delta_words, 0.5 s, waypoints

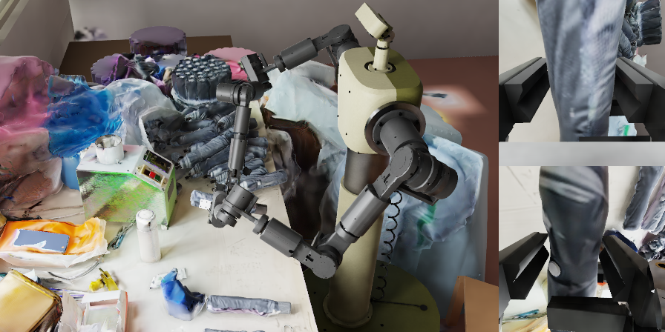R -62 1130 1451, -15 85 -51, 14 -49 -86, 47. L -109 1131 1452, -15 50 85, 19 -83 52, 49. Camera 1315, 0 56 83, 100 0 0

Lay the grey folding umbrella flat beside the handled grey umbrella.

R up 1 away 1 open 27 L close 43
